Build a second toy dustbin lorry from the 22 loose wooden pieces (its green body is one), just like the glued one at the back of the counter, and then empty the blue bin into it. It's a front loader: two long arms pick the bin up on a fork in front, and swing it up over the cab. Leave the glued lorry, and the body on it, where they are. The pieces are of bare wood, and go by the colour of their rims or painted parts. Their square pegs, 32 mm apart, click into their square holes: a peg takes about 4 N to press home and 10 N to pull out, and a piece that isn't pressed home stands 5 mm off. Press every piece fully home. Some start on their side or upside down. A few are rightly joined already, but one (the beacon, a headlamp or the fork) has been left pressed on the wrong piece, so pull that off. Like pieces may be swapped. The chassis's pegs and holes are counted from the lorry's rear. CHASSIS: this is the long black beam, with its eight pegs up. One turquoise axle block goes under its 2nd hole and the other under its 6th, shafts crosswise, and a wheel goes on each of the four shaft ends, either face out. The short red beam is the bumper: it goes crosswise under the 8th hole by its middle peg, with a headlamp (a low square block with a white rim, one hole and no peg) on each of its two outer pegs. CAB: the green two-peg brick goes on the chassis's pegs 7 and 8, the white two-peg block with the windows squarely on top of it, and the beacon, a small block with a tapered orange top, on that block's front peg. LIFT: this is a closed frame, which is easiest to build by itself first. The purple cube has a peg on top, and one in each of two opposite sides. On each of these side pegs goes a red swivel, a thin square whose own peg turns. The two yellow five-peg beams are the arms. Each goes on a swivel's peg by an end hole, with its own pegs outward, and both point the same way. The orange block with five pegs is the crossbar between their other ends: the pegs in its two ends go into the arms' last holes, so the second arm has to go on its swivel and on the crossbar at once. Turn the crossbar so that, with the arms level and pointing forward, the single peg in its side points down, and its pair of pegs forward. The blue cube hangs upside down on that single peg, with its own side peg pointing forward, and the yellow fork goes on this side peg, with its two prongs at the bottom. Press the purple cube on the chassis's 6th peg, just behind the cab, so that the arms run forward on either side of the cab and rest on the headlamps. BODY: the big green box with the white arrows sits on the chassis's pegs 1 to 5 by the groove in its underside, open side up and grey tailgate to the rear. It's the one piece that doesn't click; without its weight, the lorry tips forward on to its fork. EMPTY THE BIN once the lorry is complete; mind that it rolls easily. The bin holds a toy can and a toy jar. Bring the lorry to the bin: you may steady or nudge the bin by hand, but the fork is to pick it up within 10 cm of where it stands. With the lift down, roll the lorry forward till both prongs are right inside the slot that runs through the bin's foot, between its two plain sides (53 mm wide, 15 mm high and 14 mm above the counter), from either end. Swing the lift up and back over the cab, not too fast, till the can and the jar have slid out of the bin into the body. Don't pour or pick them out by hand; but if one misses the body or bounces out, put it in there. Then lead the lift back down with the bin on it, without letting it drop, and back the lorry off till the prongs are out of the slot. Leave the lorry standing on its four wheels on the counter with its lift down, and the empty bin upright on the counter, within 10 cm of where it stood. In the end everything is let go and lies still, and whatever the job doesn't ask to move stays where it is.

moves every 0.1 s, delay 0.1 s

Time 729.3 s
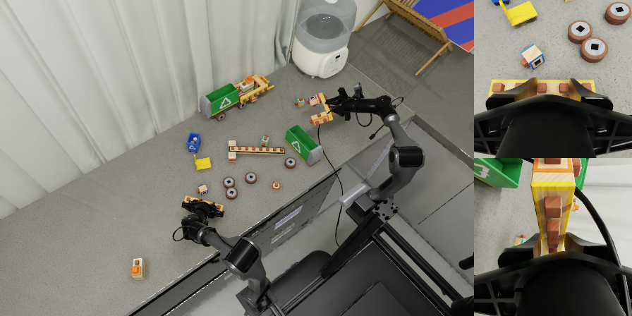C558 R598767486422543546461410520031 L476807390512571569597505477044

L510502501500502494490
L506500500500501497490
L503500500
hold
hold
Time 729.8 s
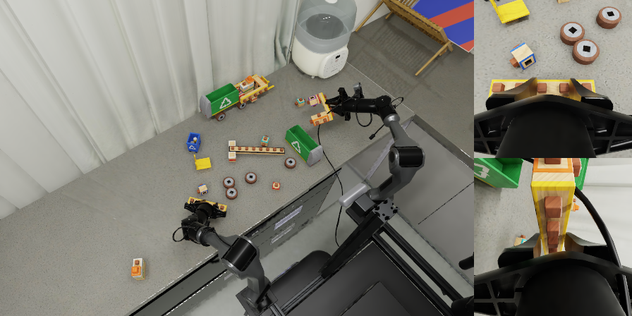C558 R598767486422543546461410520031 L478808390516570569597500477044

L502505500
L501508500
L501510501
L499510501
L498510501
L497510501
